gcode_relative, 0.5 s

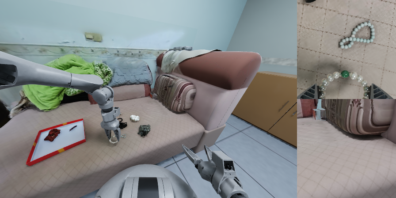R 335 -263 126, 93 -1 -38, 0 -100 1, 119. L 427 235 63, -1 0 -100, -20 -98 1, 60. Base. Camera 35 22 592, 88 -2 -48, 0 -100 4

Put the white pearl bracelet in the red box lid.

T2 G91 G1 X3.7 Y-0.5 Z13.8 A0.1 B-0.6 C-0.2 S54.7
